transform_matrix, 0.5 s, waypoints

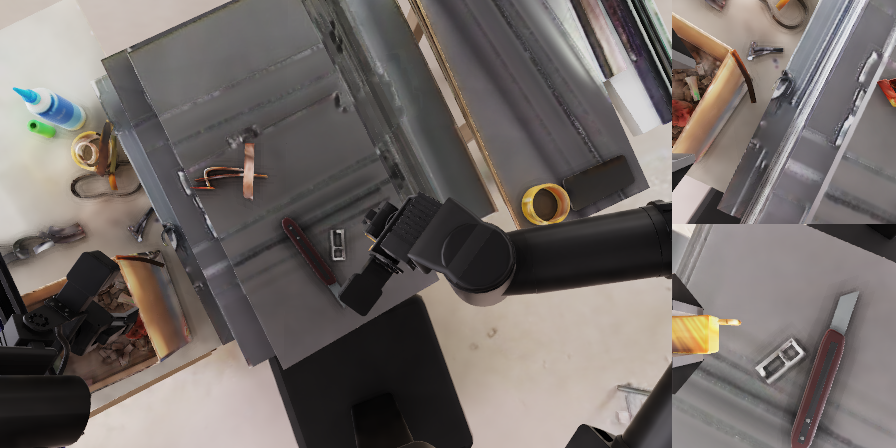R 385 -128 322, 8 6 -99, 82 56 10, 28. L 422 326 325, 11 -17 -98, -84 -55 0, 63. Camera 399 -27 1133, 2 -4 -100, -34 -94 3
right matrix: -0.564 0.822 0.084 0.385 0.826 0.560 0.059 -0.128 0.001 0.103 -0.995 0.322; gripper: 0.028
left matrix: 0.539 -0.835 0.112 0.422 -0.817 -0.550 -0.173 0.326 0.206 0.002 -0.978 0.325; gripper: 0.063

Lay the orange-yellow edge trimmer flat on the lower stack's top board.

right matrix: -0.467 0.846 0.256 0.409 0.884 0.447 0.136 -0.192 0.001 0.289 -0.957 0.386; gripper: 0.012
left matrix: 0.539 -0.835 0.112 0.422 -0.816 -0.551 -0.173 0.326 0.206 0.002 -0.978 0.325; gripper: 0.064
